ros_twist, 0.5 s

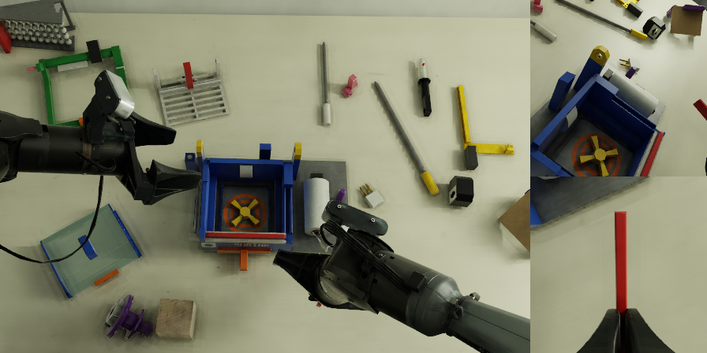R 181 -113 97, 15 0 -99, -39 -92 -5, 5. L 328 97 197, 19 -86 -48, -82 -41 40, 99. Camera 3 2 849, 42 -3 -91, 0 -100 4

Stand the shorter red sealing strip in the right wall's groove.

right_twist: {linear: {x: 0.104, y: 0.062, z: 0.020}, angular: {x: 0.00, y: -0.02, z: 0.40}}
right_gripper: {position: 0.000}
left_twist: {linear: {x: 0.000, y: 0.000, z: 0.000}, angular: {x: 0.00, y: 0.00, z: 0.00}}
left_gripper: {position: 0.099}
